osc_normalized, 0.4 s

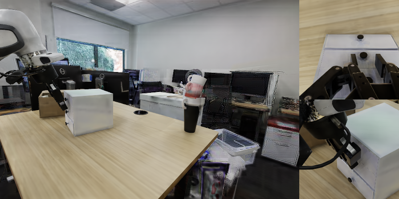R 407 29 110, 35 -8 -93, 25 97 1, 35. Camera 145 -593 277, 80 57 -21, 59 -81 5

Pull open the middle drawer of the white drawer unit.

[0.010, -0.003, -0.074, 0.000, 0.000, 0.000, 0.21]
